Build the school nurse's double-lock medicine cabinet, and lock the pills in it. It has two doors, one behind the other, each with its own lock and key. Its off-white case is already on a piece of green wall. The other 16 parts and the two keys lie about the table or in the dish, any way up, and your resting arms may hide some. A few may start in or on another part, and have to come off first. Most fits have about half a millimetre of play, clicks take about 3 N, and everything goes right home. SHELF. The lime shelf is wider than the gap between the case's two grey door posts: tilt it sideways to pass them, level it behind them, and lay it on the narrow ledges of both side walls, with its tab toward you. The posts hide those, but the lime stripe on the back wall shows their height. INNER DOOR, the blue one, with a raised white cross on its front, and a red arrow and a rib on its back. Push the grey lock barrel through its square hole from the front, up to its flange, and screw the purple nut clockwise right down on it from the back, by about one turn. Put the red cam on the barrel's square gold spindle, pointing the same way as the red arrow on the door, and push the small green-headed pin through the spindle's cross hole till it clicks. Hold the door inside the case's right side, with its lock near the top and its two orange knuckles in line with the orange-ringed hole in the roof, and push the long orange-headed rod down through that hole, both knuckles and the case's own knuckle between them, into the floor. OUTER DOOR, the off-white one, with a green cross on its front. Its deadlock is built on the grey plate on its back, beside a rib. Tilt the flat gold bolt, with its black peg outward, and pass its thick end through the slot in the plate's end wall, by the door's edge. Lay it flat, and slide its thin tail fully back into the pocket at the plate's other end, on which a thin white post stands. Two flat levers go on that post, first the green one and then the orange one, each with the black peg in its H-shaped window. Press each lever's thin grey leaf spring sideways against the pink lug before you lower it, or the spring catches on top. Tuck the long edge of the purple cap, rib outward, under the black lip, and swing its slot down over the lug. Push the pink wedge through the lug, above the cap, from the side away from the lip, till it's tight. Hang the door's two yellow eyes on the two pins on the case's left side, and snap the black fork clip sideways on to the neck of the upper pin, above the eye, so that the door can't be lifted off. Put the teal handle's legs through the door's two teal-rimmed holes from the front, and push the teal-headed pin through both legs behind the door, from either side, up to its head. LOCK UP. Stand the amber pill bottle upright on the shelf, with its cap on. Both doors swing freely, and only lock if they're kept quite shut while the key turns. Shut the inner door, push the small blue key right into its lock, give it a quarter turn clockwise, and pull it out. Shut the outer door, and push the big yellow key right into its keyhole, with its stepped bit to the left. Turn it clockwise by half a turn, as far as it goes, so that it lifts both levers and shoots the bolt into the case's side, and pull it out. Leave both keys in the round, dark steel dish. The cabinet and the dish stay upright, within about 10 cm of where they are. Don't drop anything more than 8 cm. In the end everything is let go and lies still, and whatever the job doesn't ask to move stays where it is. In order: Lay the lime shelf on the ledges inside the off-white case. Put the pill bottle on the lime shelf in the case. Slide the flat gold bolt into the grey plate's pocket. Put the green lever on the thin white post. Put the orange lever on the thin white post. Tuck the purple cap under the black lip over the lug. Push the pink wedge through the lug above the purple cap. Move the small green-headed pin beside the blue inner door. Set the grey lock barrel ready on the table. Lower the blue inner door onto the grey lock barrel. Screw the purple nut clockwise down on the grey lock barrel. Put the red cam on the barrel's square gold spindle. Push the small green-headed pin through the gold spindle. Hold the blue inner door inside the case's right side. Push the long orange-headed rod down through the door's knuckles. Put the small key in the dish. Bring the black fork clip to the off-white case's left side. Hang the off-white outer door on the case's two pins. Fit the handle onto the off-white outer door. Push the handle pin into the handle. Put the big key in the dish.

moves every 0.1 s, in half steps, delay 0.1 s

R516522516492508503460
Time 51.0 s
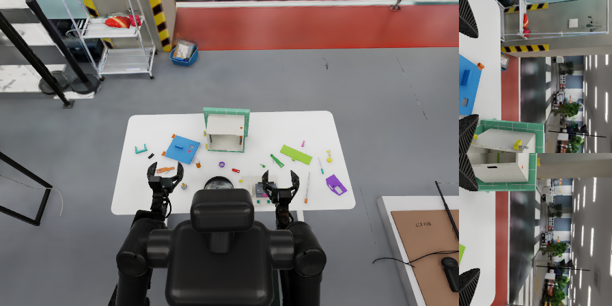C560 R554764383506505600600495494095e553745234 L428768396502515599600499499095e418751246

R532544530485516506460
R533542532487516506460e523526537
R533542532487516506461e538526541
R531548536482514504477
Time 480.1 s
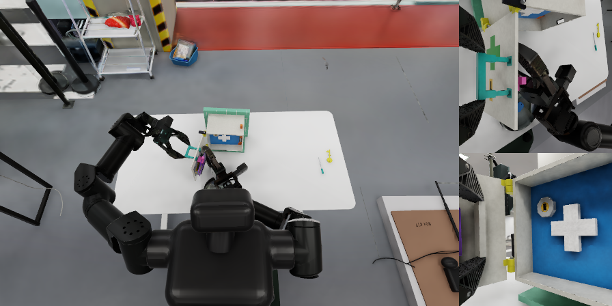C560 R466783417448501585500600499070e561756309 L452770403568571480474498403063e387713332

R494500501 L507502495
R496500501 L511502494500498500490
R496500501 L509502495
R496500501 L504502497
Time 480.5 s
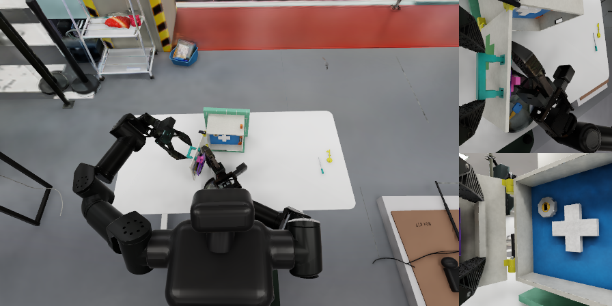C560 R465783417448501585500600499070e560756310 L454770402567572481475498403063e386713331

R496500501e501496510
Re501496510
hold
hold
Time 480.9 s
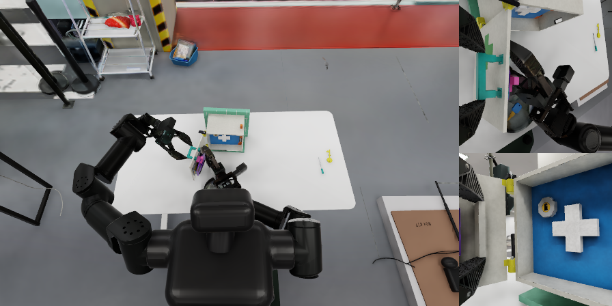C560 R465783417448501585500600499070e561756310 L454770402567572482475498403063e386713331

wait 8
R492500503 L504500499500504502490
R488500504 L508498501499510506490
R490500503 L512500498499508504490
R492500503 L518498496
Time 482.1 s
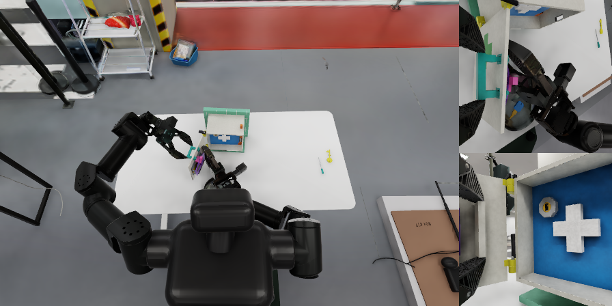C560 R465783418448500585500600499070e560756311 L454770403565573479472497404063e387713333

R492500503 L522498495500500498490
R492500501 L522498495
R492500499 L516498496
R500500500500500500490 L500500500500500500490
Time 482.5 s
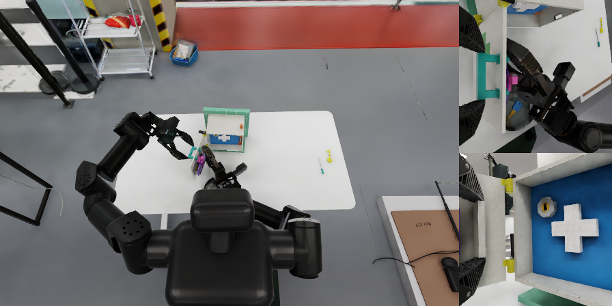C560 R465783418448501586500600499070e560756311 L456770402565573479473497404063e387713333

L500500500
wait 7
R492500501 L504500499500500502490
R486500504 L506500499501500506490
R488500504 L506500499
R488500502 L510500497
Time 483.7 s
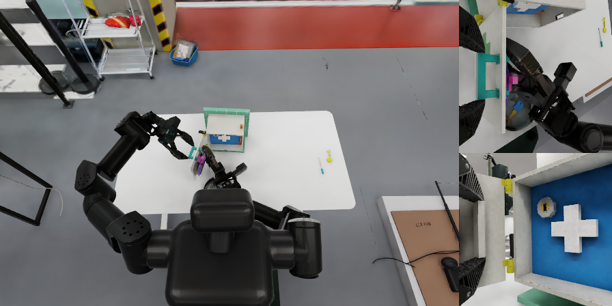C560 R465783418449500586500600500070e560756311 L456770402563575479473496404063e387712333

R490500501 L514500496500498498490
R490500501 L514500496
R490500499 L512500496
R490500499 L510500497
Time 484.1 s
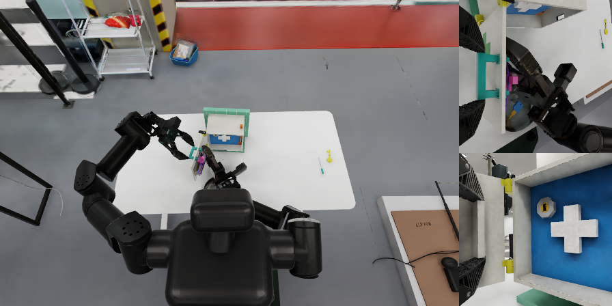C560 R465783418449500586500600500070e560756311 L456770402563575480474496403063e387712333

R490500499 L510500497
R490500499 L510500497
R490500499 L510500497
R490500499 L510500497
R490500499 L510500497
R490500499 L510500497
R490500499 L510500497
R490500499 L510500497
R490500499 L508500497
R490500499 L508500497
R490500499 L508498499
R490500499 L506498499
R490500499 L506500499
R490500499 L506500499
R490500499 L506498499
R490500499 L506498499
R490500499 L506500499
R490500499 L506500499
R490500499 L506498499
R488500502 L508500497500500502490
R486500504 L510500497501498504490
R486500504 L510500497
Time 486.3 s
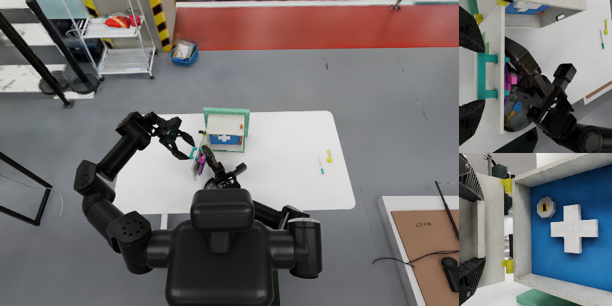C560 R465783418449500586500600500070e560756311 L457770402563576481475496403063e387712333

R486500504 L508500499
R486500502 L508500499
R486500502 L506500499
R486500502 L506500499
R486500502 L506500499
R486500502 L506498499
R486500502 L506498499
R486500502 L506500499
R486500502 L506500499
R486500502 L506498499
R486500502 L506498499
R486500502 L506500499
R492500501 L504500499
R498500500500500500490 L500500500
R498500500500500500516
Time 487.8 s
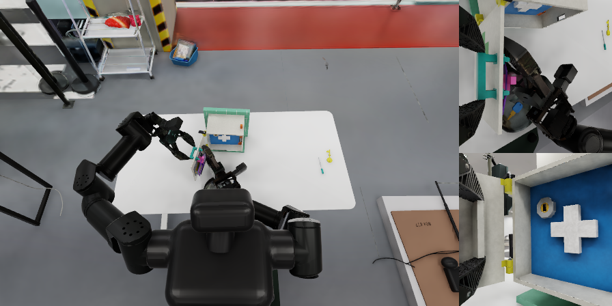C560 R465783418449500586500600500070e560756311 L457770401562576481476496403063e386712333

R498500500500500500516
R496500501500500500514
R494492499502500502507
R494488499
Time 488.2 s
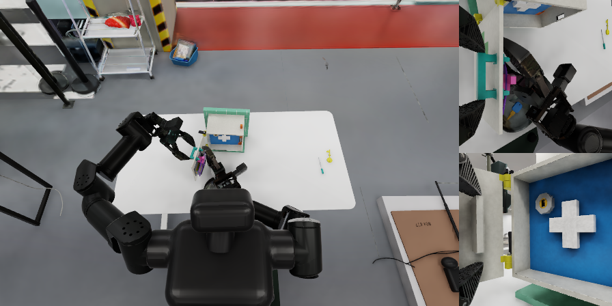C560 R465785418449502586501600499084e560756311 L457771401562576481475496403063e386712333

R496492499
R496492501
R496494501
R498496500
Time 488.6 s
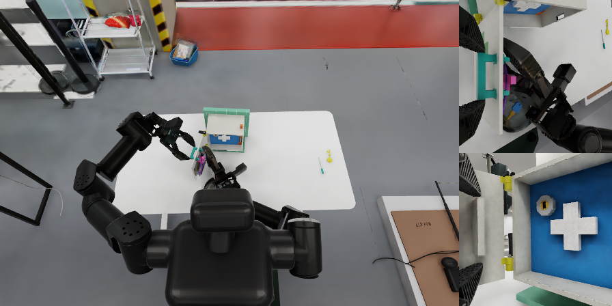C560 R465784418449501586501600499085e559756311 L457771401562576481475496403063e386712333

hold
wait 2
R510498482
R518500469
R519508465
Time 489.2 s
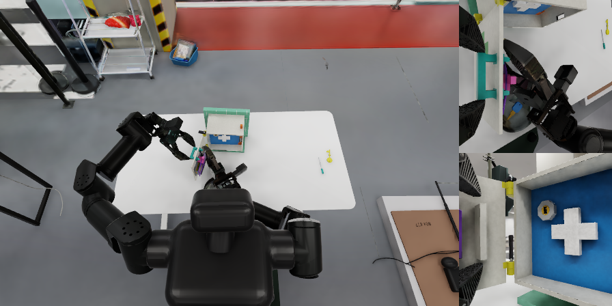C560 R466783417449500586500600500085e561756310 L457771401562576481475496403063e387712333

R511506480
R510504484
R512502482
R512506482
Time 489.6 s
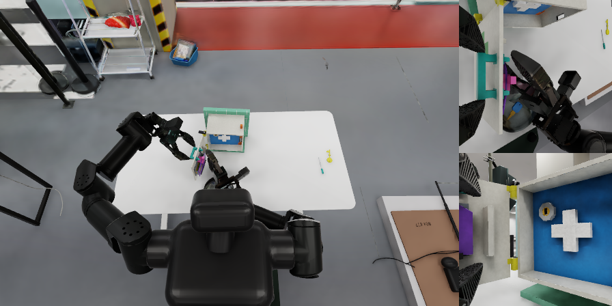C560 R468783412449500586500600500085e564756307 L457771401562576481475496403063e387712333

R508506485
R508504485
R510504484
R510506486e516496498
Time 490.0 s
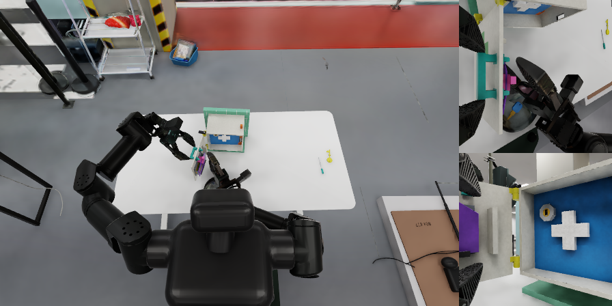C560 R470783409449500586500600500085e567757305 L457771401562576481475496403063e387712333

R507506491
R501502496
hold
hold
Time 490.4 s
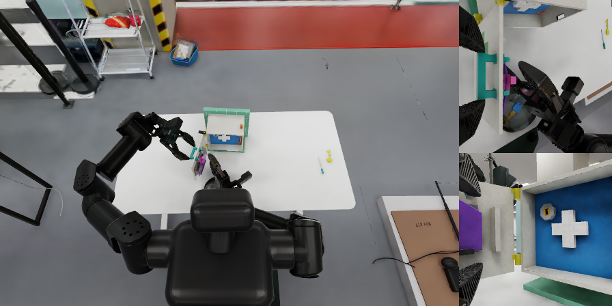C560 R471783408449500586500600500085e569756304 L457771401562576481475496403063e387712333

hold
R517492475498500500460
R532482451500500500460
R536482436500498498460
R517490461498498500466
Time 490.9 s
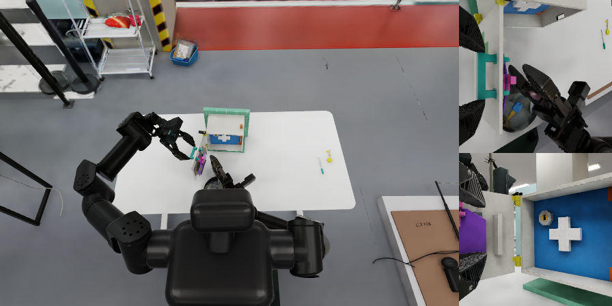C560 R476781402449500586501600500054e574755301 L457771401562576481475496403063e386712333

R531496475495496495479
R553496474494494489488
R555498474496496486495e561474475
R552502483494494485500e558470482
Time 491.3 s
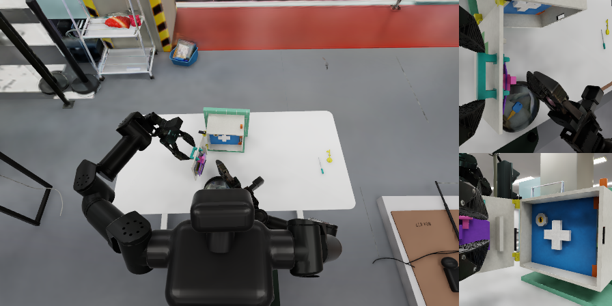C560 R484780396447506585507600497028e586751297 L457771401562576481475496403063e386712333

R564508493491490481500
R573508502491490479500
R569504500493490481500
R568506499493490479500
